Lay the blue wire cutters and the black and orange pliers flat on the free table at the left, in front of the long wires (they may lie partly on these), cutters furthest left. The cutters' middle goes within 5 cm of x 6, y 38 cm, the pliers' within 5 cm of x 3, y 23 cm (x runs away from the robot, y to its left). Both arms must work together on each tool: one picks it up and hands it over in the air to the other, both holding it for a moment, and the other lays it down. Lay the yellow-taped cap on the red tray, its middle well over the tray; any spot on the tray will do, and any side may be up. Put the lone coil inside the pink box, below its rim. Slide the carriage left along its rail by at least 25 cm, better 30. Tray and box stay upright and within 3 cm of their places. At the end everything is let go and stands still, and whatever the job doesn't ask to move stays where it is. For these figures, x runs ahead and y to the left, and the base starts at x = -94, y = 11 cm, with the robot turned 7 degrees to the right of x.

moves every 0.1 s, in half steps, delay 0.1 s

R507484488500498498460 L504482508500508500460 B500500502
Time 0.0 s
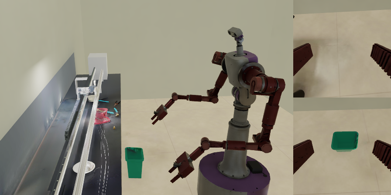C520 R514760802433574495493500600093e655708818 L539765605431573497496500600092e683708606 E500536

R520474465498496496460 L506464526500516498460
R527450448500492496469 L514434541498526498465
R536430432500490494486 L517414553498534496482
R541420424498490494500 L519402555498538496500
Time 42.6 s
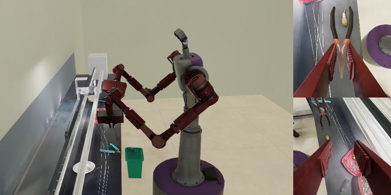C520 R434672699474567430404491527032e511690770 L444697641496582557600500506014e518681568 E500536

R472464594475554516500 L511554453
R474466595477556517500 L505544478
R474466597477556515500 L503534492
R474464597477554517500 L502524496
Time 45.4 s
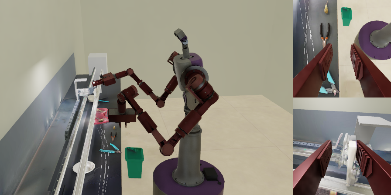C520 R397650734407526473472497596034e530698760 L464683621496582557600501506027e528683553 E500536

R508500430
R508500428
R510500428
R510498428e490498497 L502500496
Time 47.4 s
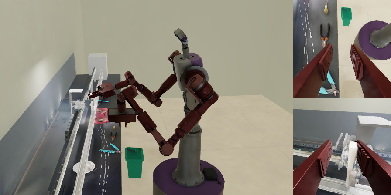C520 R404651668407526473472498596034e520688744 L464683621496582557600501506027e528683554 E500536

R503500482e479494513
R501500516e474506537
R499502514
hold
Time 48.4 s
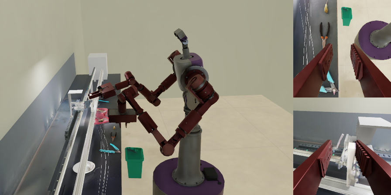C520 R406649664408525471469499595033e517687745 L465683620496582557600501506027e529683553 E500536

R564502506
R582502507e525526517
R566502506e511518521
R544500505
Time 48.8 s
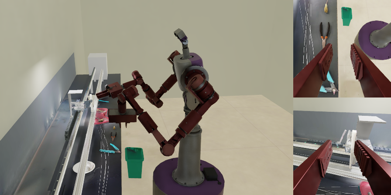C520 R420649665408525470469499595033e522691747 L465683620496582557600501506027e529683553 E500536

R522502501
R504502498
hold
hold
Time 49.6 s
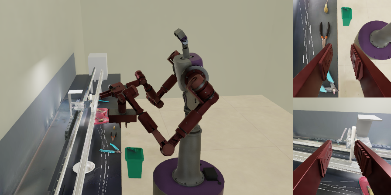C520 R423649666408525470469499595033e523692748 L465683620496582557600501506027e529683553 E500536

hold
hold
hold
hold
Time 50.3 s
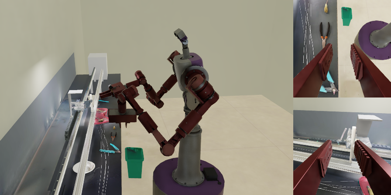C520 R423649666408525470469499595033e523692748 L465683620496582557600501506027e529683553 E500536

done
